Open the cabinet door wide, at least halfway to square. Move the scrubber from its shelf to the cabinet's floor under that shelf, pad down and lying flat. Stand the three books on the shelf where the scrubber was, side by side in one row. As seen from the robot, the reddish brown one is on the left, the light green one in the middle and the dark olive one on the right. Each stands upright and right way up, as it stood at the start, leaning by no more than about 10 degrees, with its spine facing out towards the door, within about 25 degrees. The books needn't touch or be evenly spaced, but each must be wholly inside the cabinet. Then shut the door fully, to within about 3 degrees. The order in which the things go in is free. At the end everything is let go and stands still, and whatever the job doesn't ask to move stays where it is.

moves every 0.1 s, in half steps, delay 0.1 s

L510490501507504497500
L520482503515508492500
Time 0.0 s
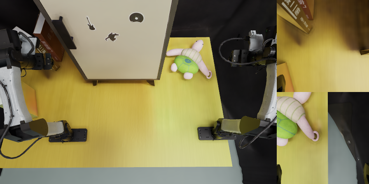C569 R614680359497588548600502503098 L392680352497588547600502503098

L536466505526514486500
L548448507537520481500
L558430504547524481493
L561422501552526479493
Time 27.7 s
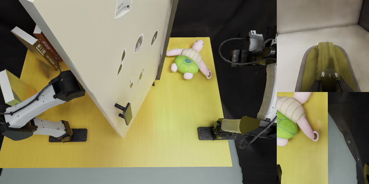C569 R614680359497588548600502503098 L469648352515523596599501484015

L471516421502504502490
L474510440
L468514445504502499490
L470522441504504499490
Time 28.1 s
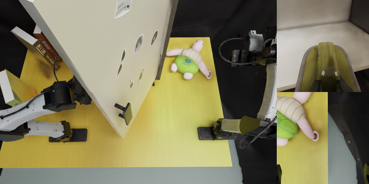C569 R614680359497588548600502503098 L467650341521522595598500478015

L475530424504510499490
L479516447503504496490
L478530458503502496490
L479552465502504498490
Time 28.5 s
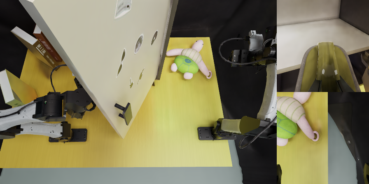C569 R614680359497588548600502503098 L465653330530520593595497470015

L483574453502510498490
L486544468501506496490
L488542482501502492490
L491554491501500492490
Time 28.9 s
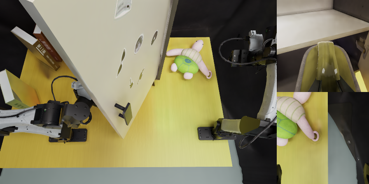C569 R614680359497588548600502503098 L464663323537520591593497462015

L490580488501502496490
L493554491
L500548498501502490490
L505554505502502488490
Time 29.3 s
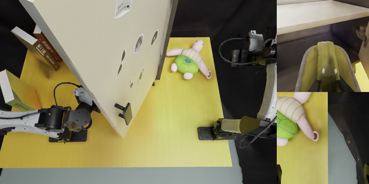C569 R614680359497588548600502503098 L463675321540520590592497460015

L507576507501506490490
L511550506501506494490
L520540517501506492490
L530538529503508490490
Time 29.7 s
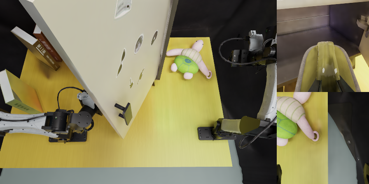C569 R614680359497588548600502503098 L464686322542520588590495458015

L531554535503508494490
L534548547504510499490
L538530558507508497490
L538524570507506497490
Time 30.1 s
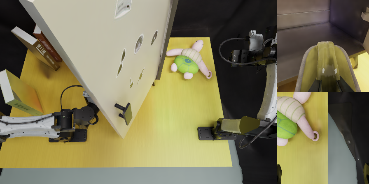C569 R614680359497588548600502503098 L466697330541520589591495459015

L534512545507508497490
L530508547506508499490
L525506554506504499490
L519514567504498503490
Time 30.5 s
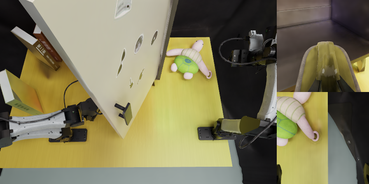C569 R614680359497588548600502503098 L469702340541521589591497459015

L524516572
L532504575504502501490
L532484559507504495490
L538472562507504493490
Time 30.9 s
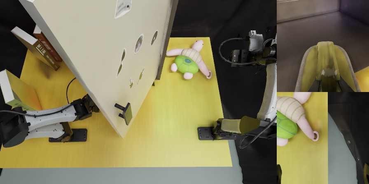C569 R614680359497588548600502503098 L471710351536527589593502462015

L539470568507504493490
L532476561507502495490
L531482565507502497490
L534482570507504497490
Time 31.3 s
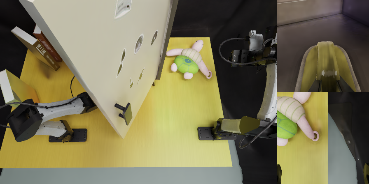C569 R614680359497588548600502503098 L475710360536527589593501462015

L529480563507502497490
L528480561505502497490
L525482554504502499490
L524482558
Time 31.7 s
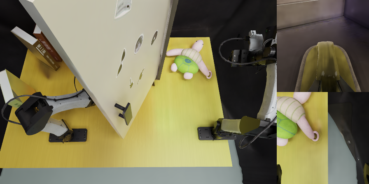C569 R614680359497588548600502503098 L478710369536526590593501463015

L518484541
L516484533506502499490
L516484531507502497490
L515482537507500497490
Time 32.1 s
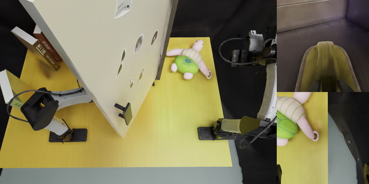C569 R614680359497588548600502503098 L480710374536527590593501463015

L513482534507500497490
L510482526507500497490
L509486522506500499490
L507492521
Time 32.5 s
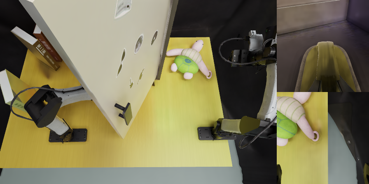C569 R614680359497588548600502503098 L481711377535526590593500463015

L507496523
L504500525
L505498521
L504496517
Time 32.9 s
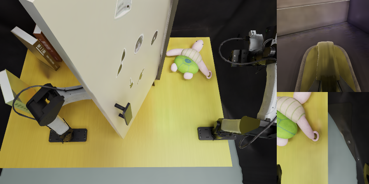C569 R614680359497588548600502503098 L482711379535524590593500464015

L502496512
L502496512
L503496510
L503496510
L503496508
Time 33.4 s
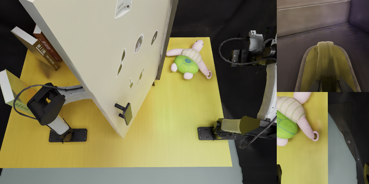C569 R614680359497588548600502503098 L482711380535524590593501464015

L501496506
L501496504
hold
hold
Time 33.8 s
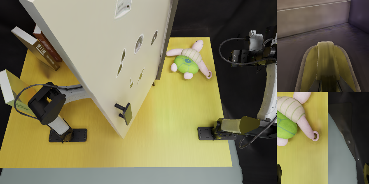C569 R614680359497588548600502503098 L482711381535524590593501463015

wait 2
L500488500498500500516
L500478500498500500516
L500480500498498500540
L497490495498498500540
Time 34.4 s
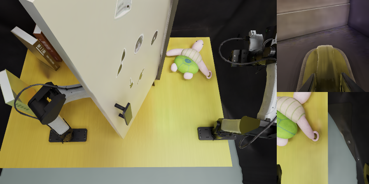C569 R614680359497588548600502503098 L483708382536523591593501463042

L493500493498500502540
L493500493496500501537
L493500491496500501523
L493500491498500502509
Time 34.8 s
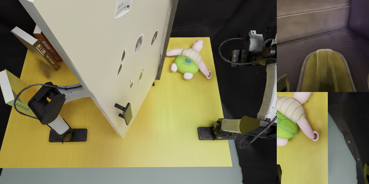C569 R614680359497588548600502503098 L483709382536524590593501463097

L493498493
L495498493
L497506495
L486510474498498502500
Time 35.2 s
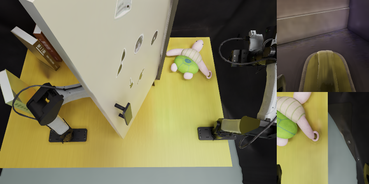C569 R614680359497588548600502503098 L483707381536523591593501463098

L474514454496496501500
L461514432495492503500
L460508426498490502500
L472508445498492502500
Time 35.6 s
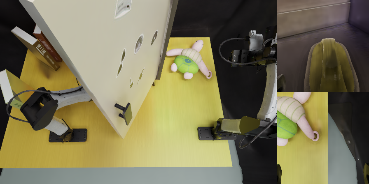C569 R614680359497588548600502503098 L478708372534525591593502464098

L465514448497490504500
L462518442497490506500
L454522425495492507500
L467516449497492506500
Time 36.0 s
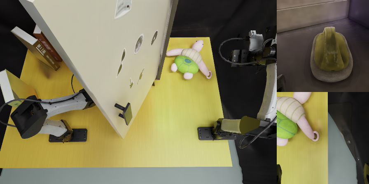C569 R614680359497588548600502503098 L473708362532526591594503466098

L460512454499490506500
L451516450499490508500
L441518433499490510500
L453510451499490508500
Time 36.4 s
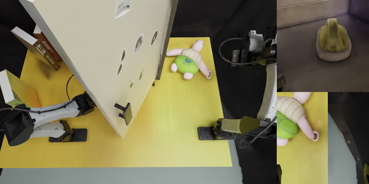C569 R614680359497588548600502503098 L466708353531525592594505467098

L447508458499490508500
L439514459499490510500
L425516447500490512500
L443514459501490510500
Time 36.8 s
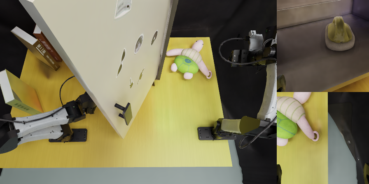C569 R614680359497588548600502503098 L458705345529523593595505469098

L440510469501490510500
L431508474501492510500
L420508468503494510500
L439504477503494508500
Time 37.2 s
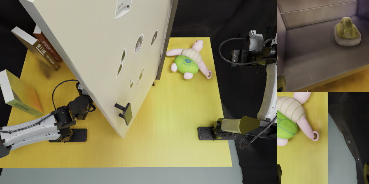C569 R614680359497588548600502503098 L448702339527518594596503472098

L441506491502492512500
L435512503500488514500
L419500504503486508500
L443502502501492508500
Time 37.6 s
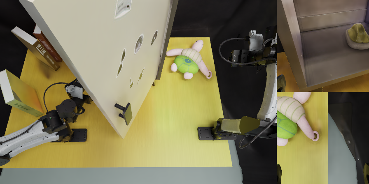C569 R614680359497588548600502503098 L435697338520512597598501480098

L453500505501494508500
L452494507503492507500
L438476511508488501500
L458480508506494501500
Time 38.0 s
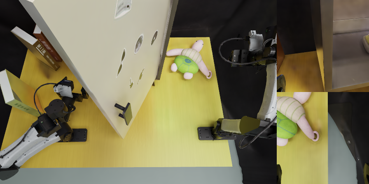C569 R614680359497588548600502503098 L424695340510508599599500490098

L458466514512492500500
L448444521519486497500
L436434535523480495500
L439430544523480497500
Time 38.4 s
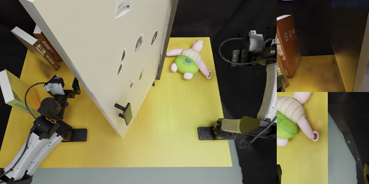C569 R614680359497588548600502503098 L411692343495504600600499505098

L452432550522486499500
L479440535518496501500
L476440539520498501500
L467440544520496503500
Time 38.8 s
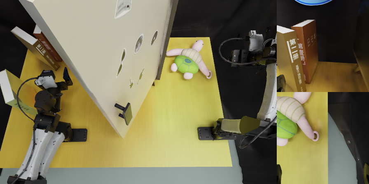C569 R614680359497588548600502503098 L404689349486501599599498514098

L447446557518488505500
L467452546516494504500
L469450544516496504500
L459448547518494505500
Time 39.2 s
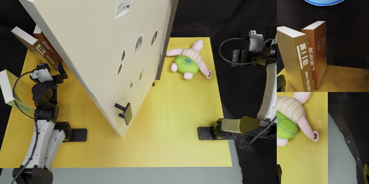C569 R614680359497588548600502503098 L395689357477502597597499523098

L441454556513490506500
L459462543511494506500
L468462538513498506500
L471458534515498506500
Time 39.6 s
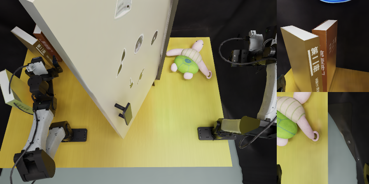C569 R614680359497588548600502503098 L387690364471504596596499529098

L463458535513496506500
L467466536511496506500
L480468525509500505500
L487466520511500506500
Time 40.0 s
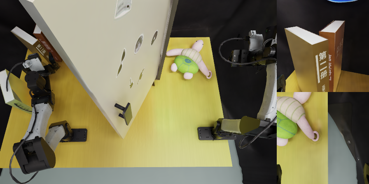C569 R614680359497588548600502503098 L381691368467504594594499533098

L487468518509500505500
L485474518507498505500
L486480516505498505500
L486480516505498505500
